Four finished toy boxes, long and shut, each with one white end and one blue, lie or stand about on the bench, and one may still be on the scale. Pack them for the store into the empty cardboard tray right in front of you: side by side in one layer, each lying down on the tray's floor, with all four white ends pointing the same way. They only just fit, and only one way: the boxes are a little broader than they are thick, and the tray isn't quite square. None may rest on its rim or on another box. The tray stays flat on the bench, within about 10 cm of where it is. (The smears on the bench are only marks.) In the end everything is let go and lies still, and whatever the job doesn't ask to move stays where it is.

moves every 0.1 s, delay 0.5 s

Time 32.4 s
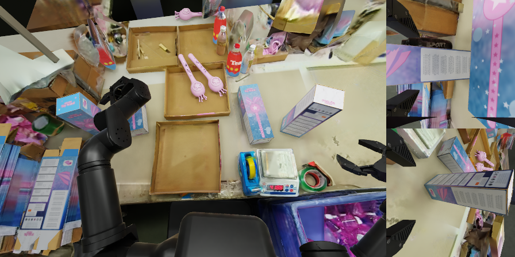C569 R644691300463560571583487554108e608672192 L367690341416548476527500404108e426620284

R496499499501492490500e507491492 L500500500500500500461
R496500499501492490500e508490492 L500500501501500500475
R494501498500492490500 L500500501501500500480
R494500498501492491500 L500500501501500500480
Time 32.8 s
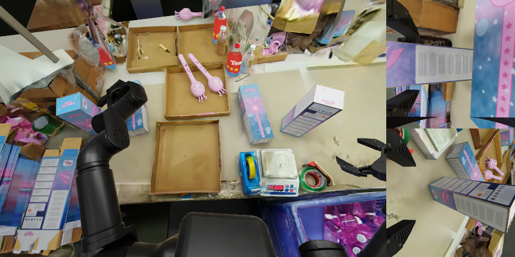C569 R643692299465565567575476562108e611669188 L363692340416548476527499404104e425622283

R494499499501492491500 L500493501500500500480
R496500499501492490500 L500485500
R495499500501492490500 L500473500501500498490
R495499500501492490500 L499464500502500496490
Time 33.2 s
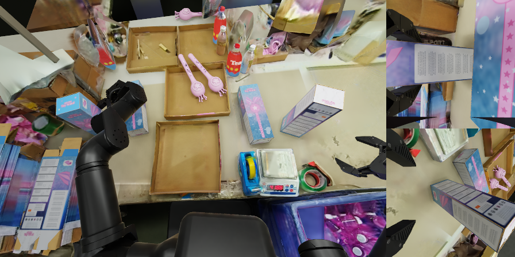C569 R642691299467569564563465569108e613666186 L363692340416548476527499404085e424621283

R494498500501492491500 L502460497502501493490
R494499500501493492500 L505462493501501491490e485450486
R496499500500495494500 L505471494500501493490e492463489
R495499500500494493500 L508473490500501492490
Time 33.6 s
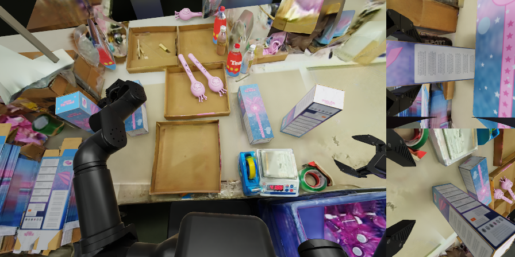C569 R640691299470572562552457574108e614665185 L364690339416549476527498404085e423617283

R494498501501493491500 L513476481500500487490
R494498501501492490500 L517478478500500485490
R493498501501492490500 L520482478499501485490
R493498501501492490500 L523487477499501485490
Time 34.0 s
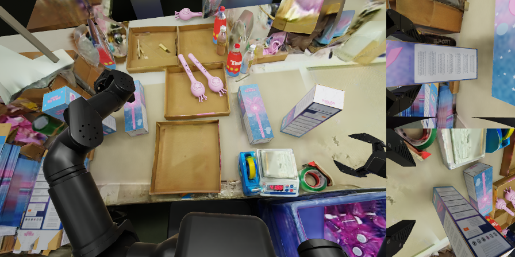C569 R638690299472575561539451578108e615663185 L365676337422558477526496403085e416601278

R493498501501492491500 L523489477500501485490
R493498502501492491500 L525491477499501485490
R493498502501492490500 L526491478499501485490e489483477
R492498503501492490500 L526493480499501486490e491484478
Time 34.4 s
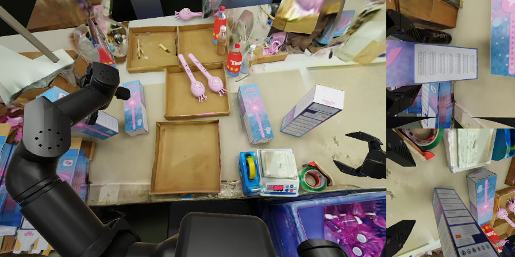C569 R636689299477578559523445581108e617661184 L372668328436573476523489403085e408587268

R492497503501492490500 L523492479499501488490
R492497503501492490500 L525496478499501487490
R492497503501492490500 L527498479500501487490
R492497503500492490500 L528499480500500488490
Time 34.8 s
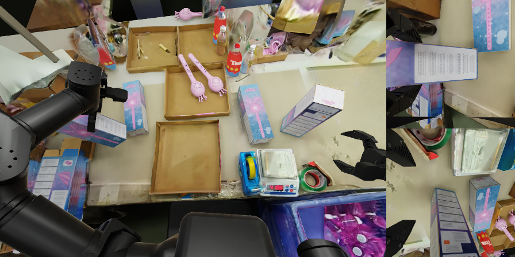C569 R634688300482579558506442581108e618660184 L383665318454585475519482404085e400581258

R491497504500492490500 L529499480500500489490e492495483
R491496504501493489500 L530500482501501490490e494495483
R491497504501493489500 L528501483502501491490
R490496505501492490500 L529504482502500491490
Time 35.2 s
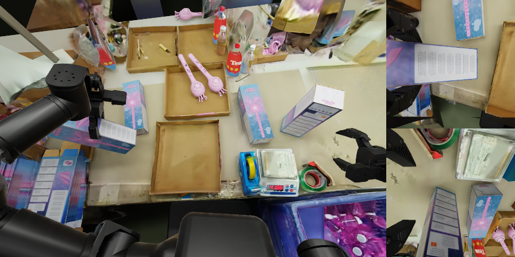C569 R632687301487581557490441580108e620658184 L393664310470592475514478403085e395578250

R490496505501492490500 L529504482503500492490
R490496505501493490500 L530505483503501493490
R490496505501493490500 L530505484503501493490
R489496506501493490500 L531505485503501493490
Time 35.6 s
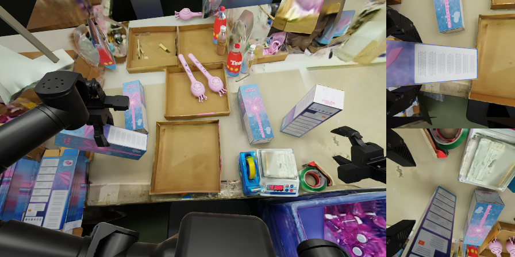C569 R629685303495582557473444578108e622656185 L405665302484596476510477403085e390577243

R489496506500493489500 L531505485503500493490
R489496506500492489500 L531506485503501493490
R490495506501492490500 L531507485504501493490
R490495507501493490500 L531507486504501493490
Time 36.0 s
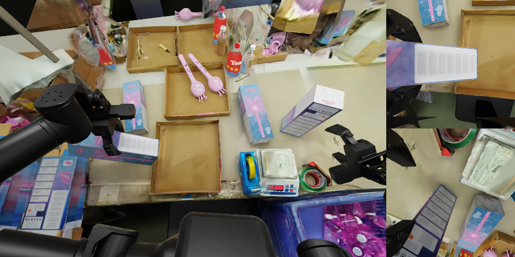C569 R626683305501581558458447574108e623654187 L417668295495598480507480402085e386580238

R489495508501493489500 L531507485503501493490
R488494508501492489500 L531507486503500494490
R488494508501492490500 L531508486502501494490
R489494508501493490500 L530509486502501494490
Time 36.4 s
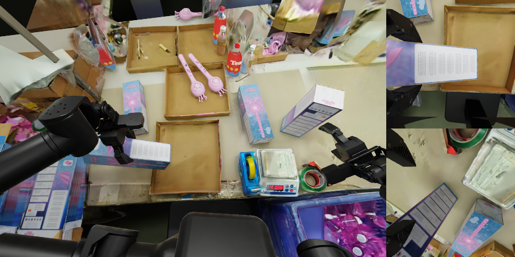C569 R623681308508580559444454569108e626652189 L430671289505599485505484401085e382584235

R489494508501493490500 L530509486503500494490e496514504
R489494508501493490500 L530509485503501494490e497512505
R489494508501492489500 L531510485502501494490
R489495508501492489500 L530511486502501494490
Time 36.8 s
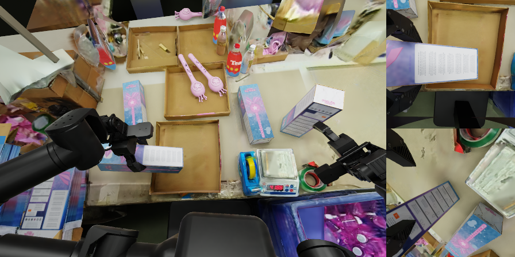C569 R619679311514578561431463563108e628649191 L443674284514598489504489401085e380589234

R490496508501493490500 L529511487502501494490
R491497508500493490500 L529512486502501494490
R492498508500492490500 L529514486502501494490
R494499505500495494500 L517509490501501496490
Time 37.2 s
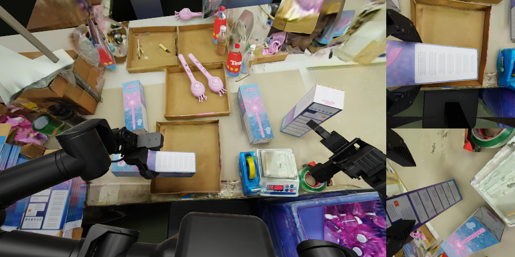C569 R616677314520574564421474556108e630645195 L455678278524597494504493400085e379593236

R496500503500496495500 L513509491501502496490
R497500505501495493500 L516511493502501495490
R496501505500495493500 L516513489500501495490
R497501502500497496500 L510508492499500497490
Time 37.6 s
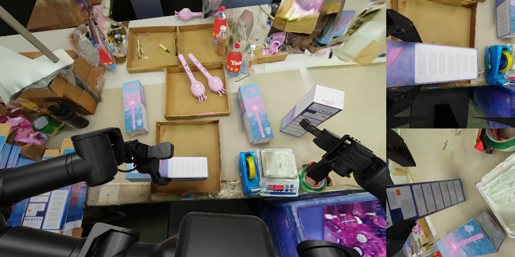C569 R613675318524570567413485547108e633641199 L467684274532595498503497400085e379594238

R498501502500498497500 L506508495500500497490
R498502502500497497500 L505509496500501497490
R498501502500497497500 L505509495499501497490
R500501501500498497500 L505507496500500497490
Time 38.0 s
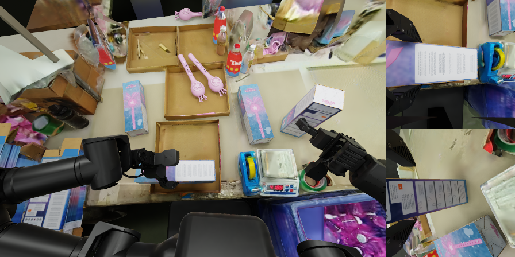C569 R612676319527568568410492543108e634639201 L473688271538593500501499400085e379597240

R499502501500498498500 L504506496
R498502500499498498500 L503506496499501498490
R499502500499498498500 L503505497500501498490
R500502501500498498500 L503505497500500498490
